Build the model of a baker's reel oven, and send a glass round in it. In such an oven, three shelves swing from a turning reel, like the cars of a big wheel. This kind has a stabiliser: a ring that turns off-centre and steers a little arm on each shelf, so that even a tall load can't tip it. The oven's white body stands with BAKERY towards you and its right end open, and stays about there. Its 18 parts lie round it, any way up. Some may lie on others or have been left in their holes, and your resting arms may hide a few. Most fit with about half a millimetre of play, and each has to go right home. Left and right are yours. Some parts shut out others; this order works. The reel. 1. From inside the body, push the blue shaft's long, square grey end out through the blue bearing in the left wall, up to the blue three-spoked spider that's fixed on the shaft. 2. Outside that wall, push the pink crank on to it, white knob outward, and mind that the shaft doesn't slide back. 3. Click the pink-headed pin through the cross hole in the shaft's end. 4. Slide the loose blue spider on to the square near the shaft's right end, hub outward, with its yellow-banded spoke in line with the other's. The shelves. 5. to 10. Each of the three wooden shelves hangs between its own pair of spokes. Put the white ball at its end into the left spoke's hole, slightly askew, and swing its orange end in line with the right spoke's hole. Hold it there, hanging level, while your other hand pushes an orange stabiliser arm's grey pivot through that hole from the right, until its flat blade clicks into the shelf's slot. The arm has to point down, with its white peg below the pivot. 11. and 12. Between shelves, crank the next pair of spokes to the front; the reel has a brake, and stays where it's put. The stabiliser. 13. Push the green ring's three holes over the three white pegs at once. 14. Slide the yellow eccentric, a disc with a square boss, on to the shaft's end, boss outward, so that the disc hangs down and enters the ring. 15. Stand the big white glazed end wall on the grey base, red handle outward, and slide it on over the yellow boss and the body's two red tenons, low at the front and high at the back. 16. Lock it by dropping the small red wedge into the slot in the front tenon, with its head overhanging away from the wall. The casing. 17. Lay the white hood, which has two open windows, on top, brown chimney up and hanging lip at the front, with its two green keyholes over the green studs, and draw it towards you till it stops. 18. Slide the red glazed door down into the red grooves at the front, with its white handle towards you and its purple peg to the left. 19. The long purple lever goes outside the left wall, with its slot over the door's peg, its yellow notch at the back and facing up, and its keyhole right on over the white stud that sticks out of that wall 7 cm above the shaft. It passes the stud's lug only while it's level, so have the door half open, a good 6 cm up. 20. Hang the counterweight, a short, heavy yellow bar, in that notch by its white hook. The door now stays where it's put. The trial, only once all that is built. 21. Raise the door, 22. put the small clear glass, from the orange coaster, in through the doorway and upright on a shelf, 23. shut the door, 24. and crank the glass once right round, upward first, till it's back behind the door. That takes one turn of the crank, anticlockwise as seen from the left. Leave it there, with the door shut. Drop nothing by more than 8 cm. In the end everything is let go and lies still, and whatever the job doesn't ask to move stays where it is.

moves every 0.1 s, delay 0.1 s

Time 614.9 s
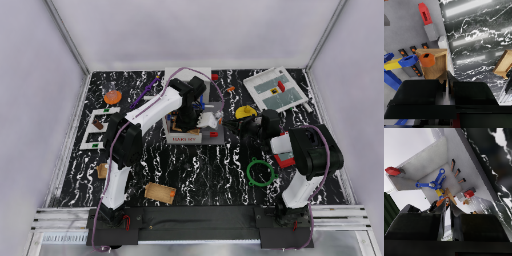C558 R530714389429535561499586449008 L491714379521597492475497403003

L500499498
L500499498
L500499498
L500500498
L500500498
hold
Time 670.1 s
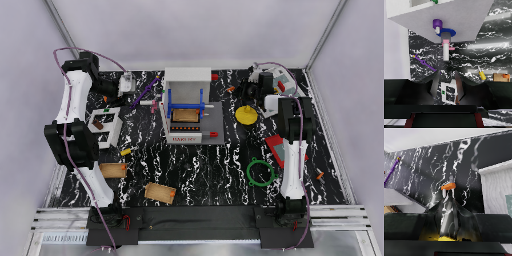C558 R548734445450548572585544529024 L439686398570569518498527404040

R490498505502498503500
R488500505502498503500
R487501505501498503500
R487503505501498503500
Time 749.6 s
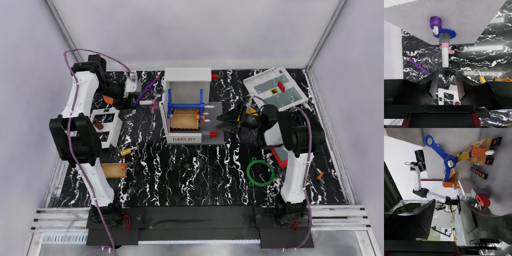C558 R522706386404501529501600502062 L444694400572568514499521402042

L512499507505499502500
L510498506505499502500
L507495505505499502500
L507495504505499502500
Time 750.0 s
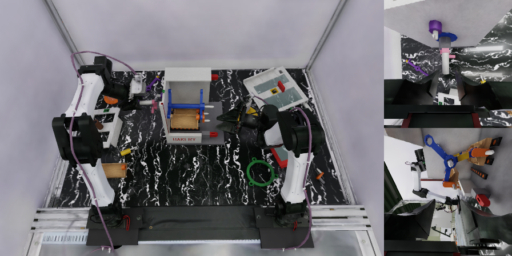C558 R522706386404501529501600502063 L447697401572568514499521402042

L508496503504500503500
L509496503504500503500
L508496503504500503500
L505496503504500503500
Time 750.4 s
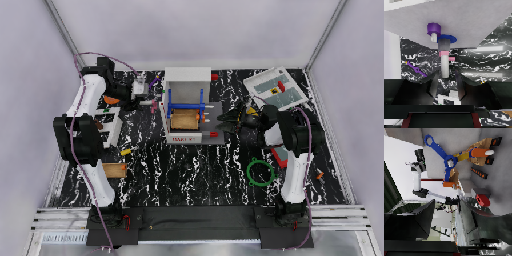C558 R522706386404501529501600502063 L449698401572568514499521402042

L502494504504499503500
L501492504505499503500
L501492504505499503500
L501492504505499503500
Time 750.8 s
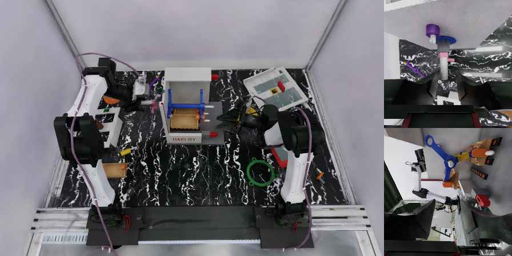C558 R522706386404501529501600502063 L449698401572568513499520402042

L501493504504500503500
L500496503503500502500
L499500502
L498501502
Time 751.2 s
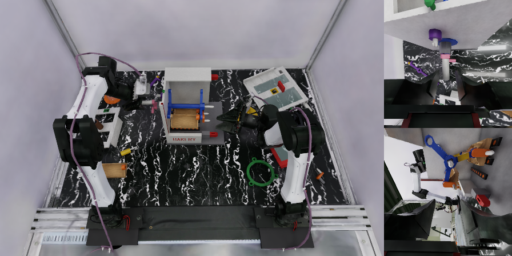C558 R522706386404501529501600502063 L450696401571568516498524403042

L499500501
hold
hold
L500500500499500500460
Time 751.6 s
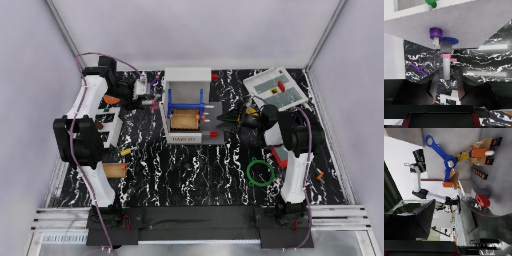C558 R522706386404501529501600502063 L450696402571569516499525403042

L500500500500500500460
L500500500500500500471
L500500500500500500485
L500500500500500500485
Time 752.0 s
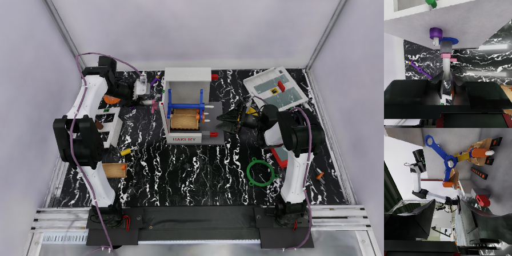C558 R522706386404501529501600502063 L450696402571569516499525403016

L500500500500500500485
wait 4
L500500499501500500490
L500501497503500500490
L499503493503500500490
L499506490
L499509488
L499512486
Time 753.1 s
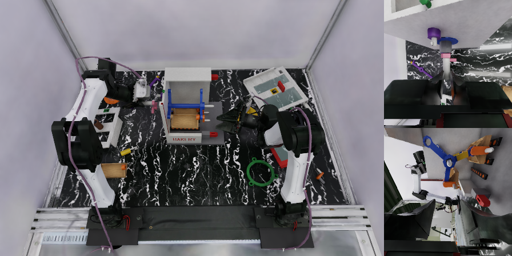C558 R522706386404501529501600502063 L450697401571568520498529404016

L499514484497500500490
L499517483495500500490
L499518482493500500490
L499518483492500500490
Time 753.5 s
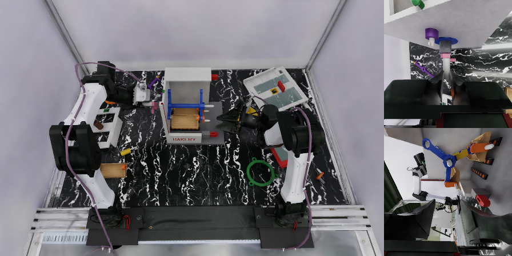C558 R522706386404501529501600502063 L450697400571567523498534406016

L500520483491500500490
L500521483490500500490
L499524482490500500490
L499525483489500500490
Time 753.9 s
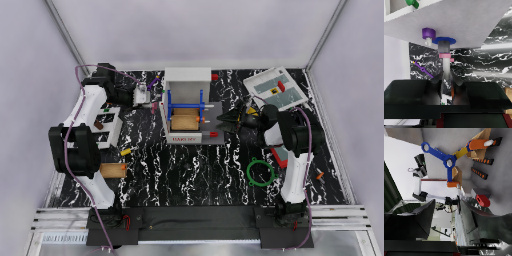C558 R522706386404501529501600502063 L450698399571567523498534406016

L499524484490500500490
L499522486490500500490
L500521487490500500490
L499520487490500500490
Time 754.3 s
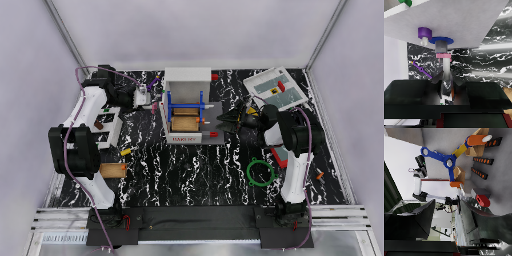C558 R522706386404501529501600502063 L450699398571567523498533406016

L499520487490500500490
L499520487490500500490
L500519489491500500490
L499516491492500500490
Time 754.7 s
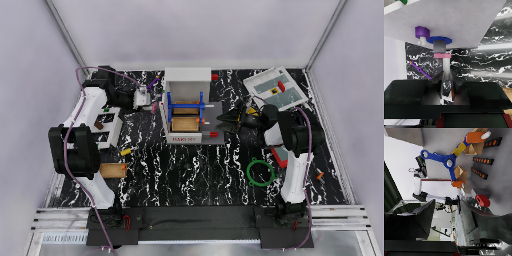C558 R522706386404501529501600502063 L450700397571567521498531405016

L499512494494500500490
L499507497497500500490
L499502500
hold
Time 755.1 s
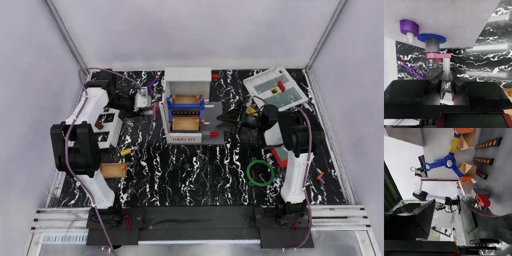C558 R522706386404501529501600502063 L450704394571568517498525403016

L500498501
L500498501
L500498501
L500498501
L500498501
L500498501
L500498501
L500498501
L500502504503500500490
L500507507505500500490
L500513506505500500490
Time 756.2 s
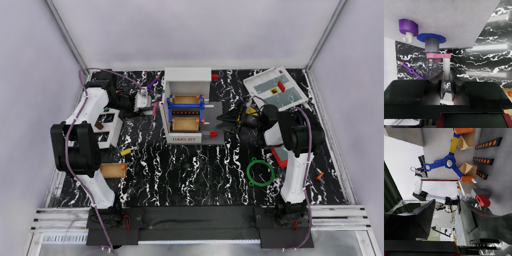C558 R522706386404501529501600502063 L450705394571568516498525403016

L500515506504500500490
L499509506504500501490
L500508507503500501490
L499509507
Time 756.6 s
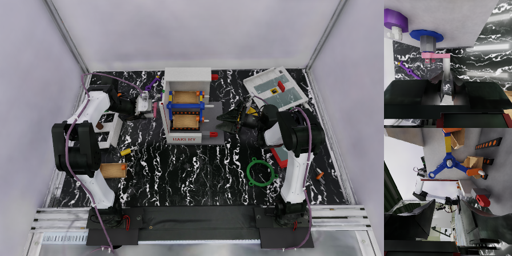C558 R522706386404501529501600502063 L450709394571568517498526403016

L499512506500500501490
L499511506
L499513507
L499513508
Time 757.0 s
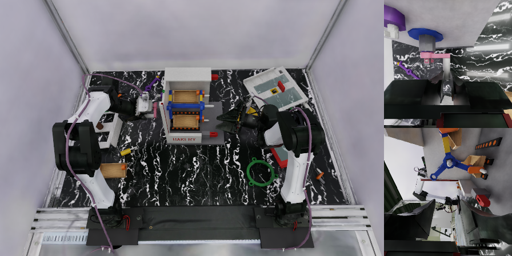C558 R522706386404501529501600502063 L450710395571568517498526403016

L499514508500499501490
L499513508
L499511508
L498509507
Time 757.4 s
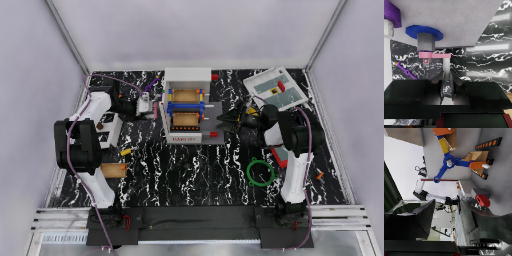C558 R522706386404501529501600502063 L450712395572568516498525403016

L498508506
L498508506
L498507506
L498507506
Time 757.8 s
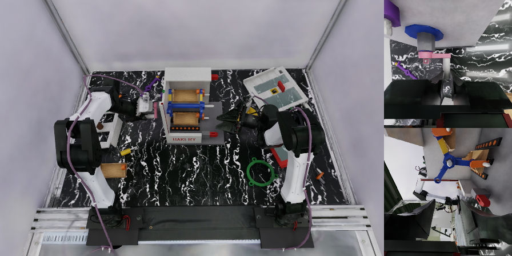C558 R522706386404501529501600502063 L450712396572568516498525403016

L498507505
L498505504
L498503503
L498501502
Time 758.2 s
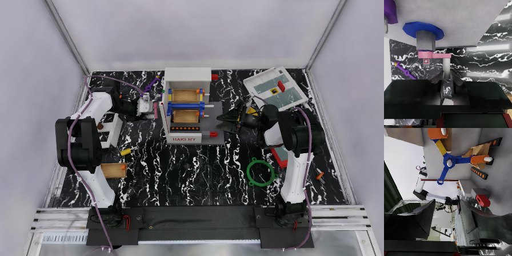C558 R522706386404501529501600502063 L450714396572568517498526403016

L498501501
L498501501
L498501501
hold
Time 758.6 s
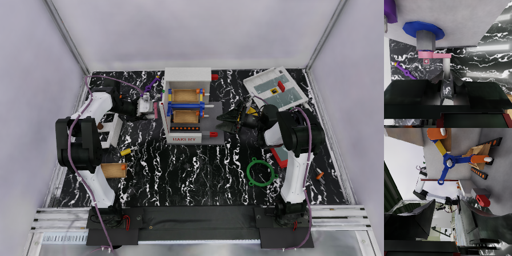C558 R522706386404501529501600502063 L450714397572568517499525403016

L499500501500500501524
L499500501500500501524
L499500501500500501522
L504493500501501497500
L506488501502502495500
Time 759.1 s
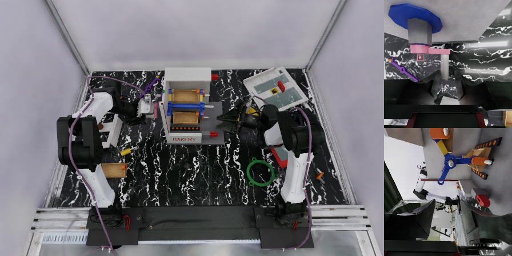C558 R522706386404501529501600502063 L448718397568572516499523403039

L507487501502502495500
L507487501502502495500
L507488501502502496500
L505488502503502496500
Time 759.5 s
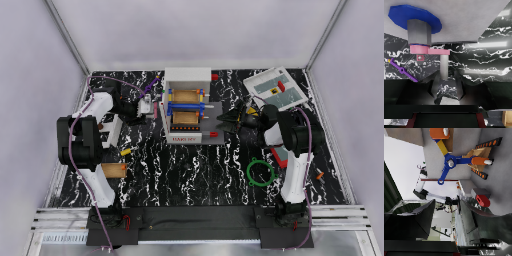C558 R522706386404501529501600502063 L449717396568571516499522403039

L504489502503501497500
L502491503503501498500
L501493503
L500494503
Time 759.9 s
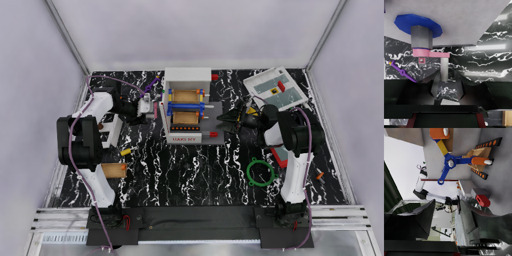C558 R522706386404501529501600502063 L450716396571569515499522403039

L499496501
L499498500
hold
hold
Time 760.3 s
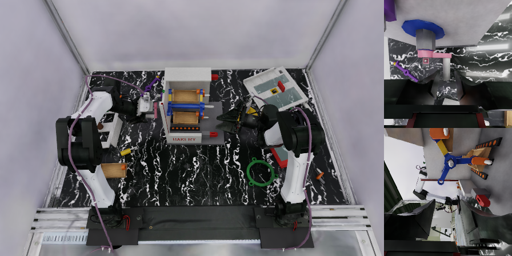C558 R522706386404501529501600502063 L450714397571568516498525403039

L500502500
L499502500
L499502500
L499502500
L500502500
L500502500
L499502500
R503503506493504499500 L498501497
R505507512486509499500 L497499494498501500500
R507510517479513498500 L497498490498502500500
R508511520475515497500 L496496488498503500500
R511506521475517497500 L492491486498503499500
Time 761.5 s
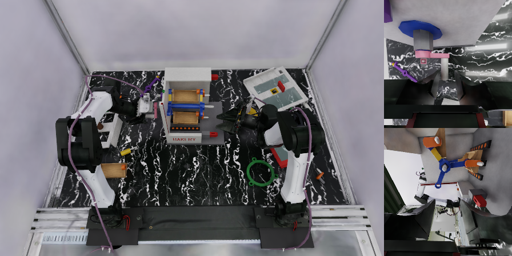C558 R523709388406505535502600491063 L450715395571569514497523403039

R514502521475518496500 L488486485497503499500
R518498520476519496500 L482478487
R522497519476520495500 L478472488
R524497516476521494500 L479473494501499498500
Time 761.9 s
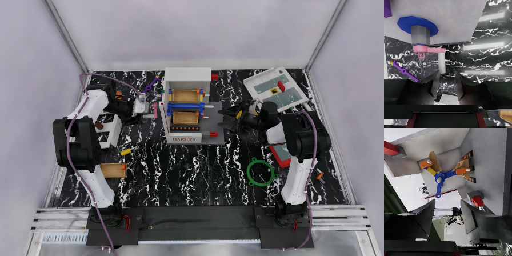C558 R526710394413518547503595470063 L446711393571569512495522403039

R526498513476521494500 L481477499503498498500
R527500508476520493500 L489485502503498499500
R528502504476520493500 L495490505503499499500
R529504498476520492500 L499494503
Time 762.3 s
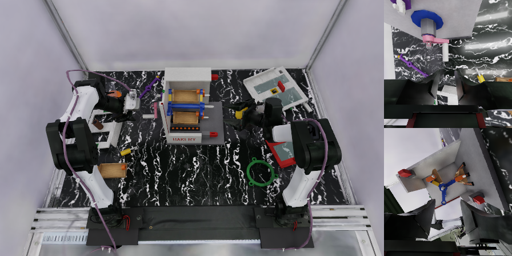C558 R532709398425533558502588452063 L440706394571569515497525403039

R530504494476520492500 L500496502
R532505489476520492500 L500497501
R533506487477520491500 L500497501
R535507483477520491500 L501497501
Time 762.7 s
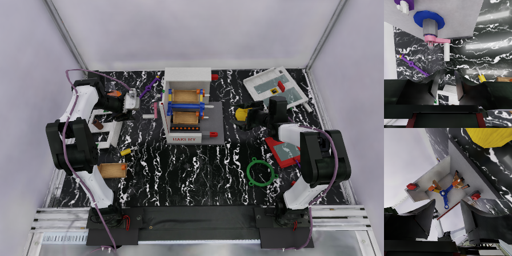C558 R540709397440550562498577436063 L440705394571569516497525403039

R535508479477519490500 L501497501
R536508475477519490500 L501497500
R537508472477519490500 L500497500
R538510469478519490500 L500498500
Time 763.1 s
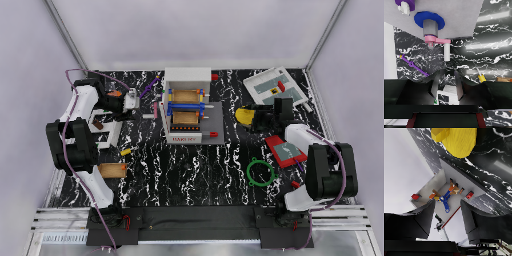C558 R549710393456566561493565424063 L440705394571569516497525403039

R539511468478519489500
R540512465478519489500
R540511464478519489500
R541510462478519488500
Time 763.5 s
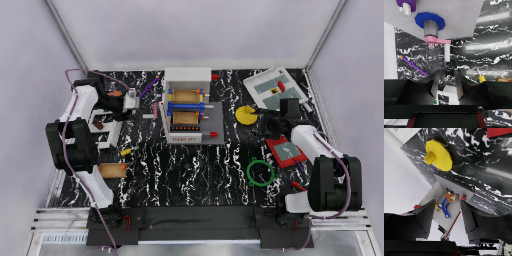C558 R559711386473579555486553416063 L440705394571568516498526403039

R541510460478519488500
R541509459478519488500
R541509458478519488500
R542509457478518488500
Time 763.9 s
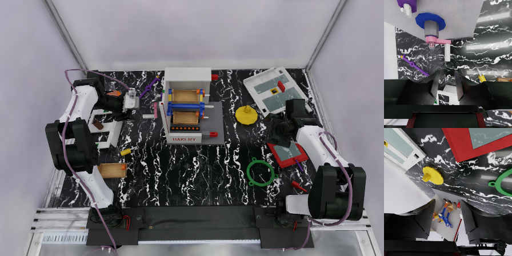C558 R570713379491589544476541412063 L440704394571568517498526403039

R542508457478518487500
R543507457478518487500
R542506457478518487500
R543506458477518487500
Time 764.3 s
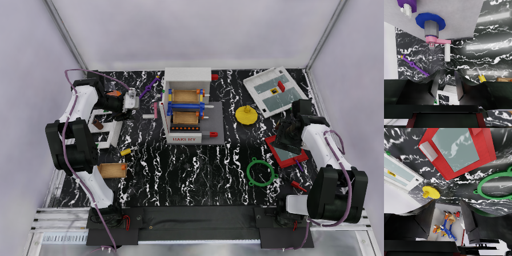C558 R581715371507595529466530411063 L440704394571568517498526403039

R543507458476518487500
R543509458475518487500
R543509457474517488500
R543508457474517488500
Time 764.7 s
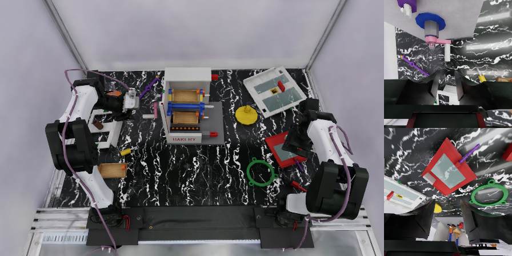C558 R593716364521597512454520413063 L440704394571568517498526403039

R542507458475517489500
R540506458475516489500
R538506457474515491500
R535503458475513492500
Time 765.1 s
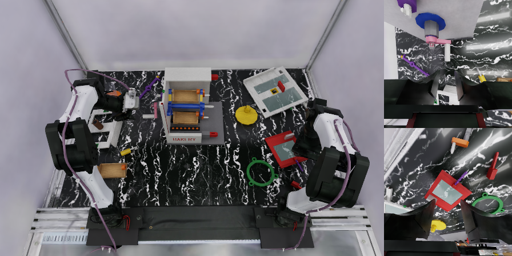C558 R606718359530595491442511419063 L440704394571568517498526403039

R530501460477511493500
R524499462479509494500
R514497467483506496500
R512497469484505497500
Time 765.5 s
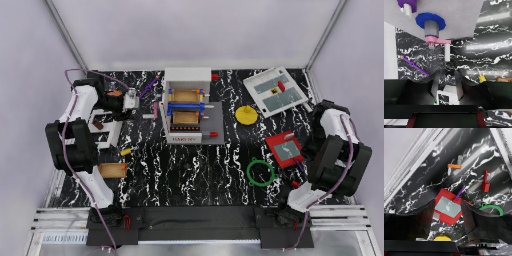C558 R615720353534591475434504425063 L440704394571568517498526403039

R510497471485505498500
R510497472485505498500
R509497472485505498500
R507497472485504498500
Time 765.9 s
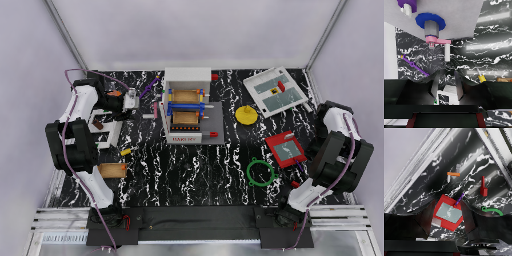C558 R618720351535588468431501428063 L440704394571568517498526403039

R507496472486504499500
R507496473486504499500
R505495475487503499500
R502495477488502499500
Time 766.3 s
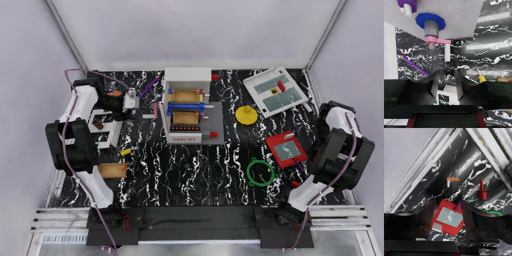C558 R621721349535586463428499430063 L440704394571568517498526403039

R499495478489501500500
R499495479490501500500
R498495479490501500500
R498495479490501501500
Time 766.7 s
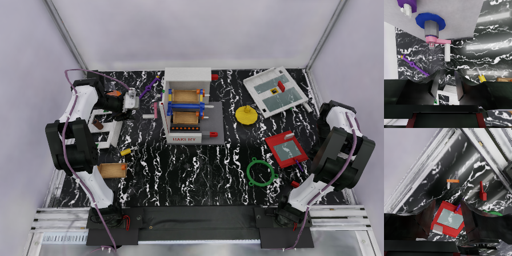C558 R622721348535585462428498431063 L440704394571568517498526403039

R498496481491500501500
R498497485492500501500
R498498489494500501500
R497499494496500501500
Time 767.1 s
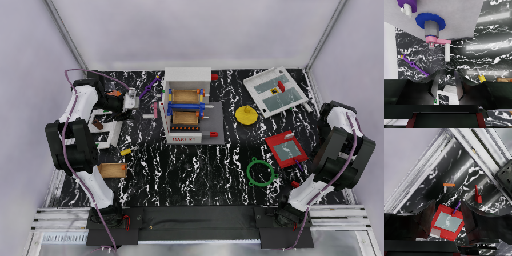C558 R622720345535583456428494431063 L440704394571568517498526403039

R498499498
hold
hold
hold
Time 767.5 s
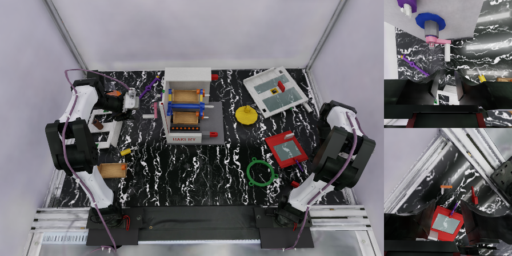C558 R621719343535581453428492432063 L440704394571568517498526403039

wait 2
R505514502503501499500
R509524502504502497500
R511531502505502496500
R509534497502502498500
R508530495
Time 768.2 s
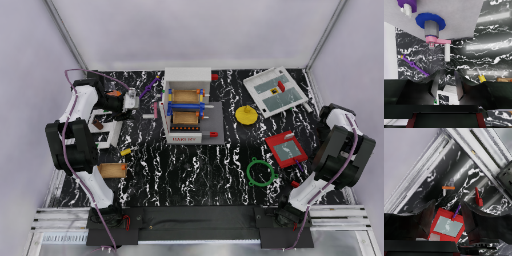C558 R623724343535582454426494433063 L440704394571568517498526403039

R507525495
R504521494500500499500
R503518494
R502514495
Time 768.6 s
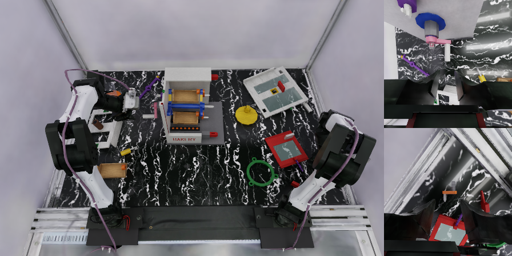C558 R624730342535582454425495434063 L440704394571568517498526403039

R501513493
R501513492498499501500
R500514490498499502500
R500515489497499502500
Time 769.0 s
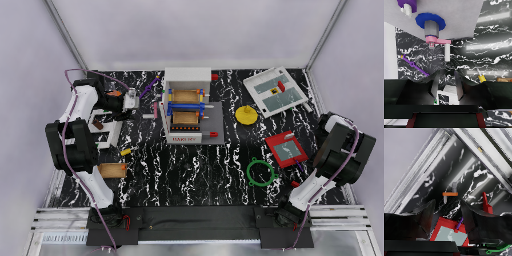C558 R625732342535582454425496435063 L440704394571568517498526403039

R499512490
R499509493
R499507495
R499507495
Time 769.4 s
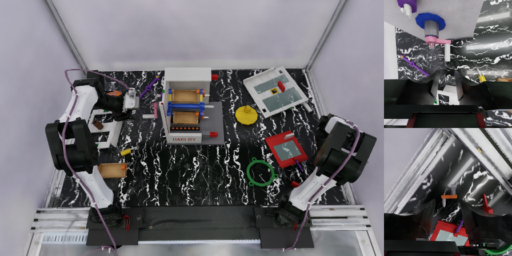C558 R625734341534582453424494435063 L440704394571568517498526403039

R499507494
R499506494
R499505495
R500503497
